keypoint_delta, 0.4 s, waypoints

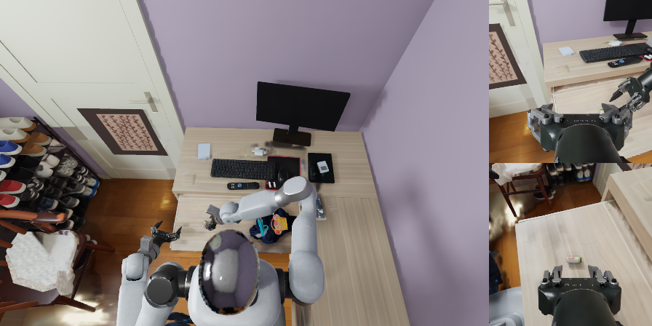R -225 1361 467, -47 87 16, 31 0 95, 55. L -381 1220 415, 21 57 79, 96 2 -28, 102. Camera 1422, -1 85 53, 100 2 0

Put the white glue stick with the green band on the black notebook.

R474544507498501495501501504 L500500500504500499496500501
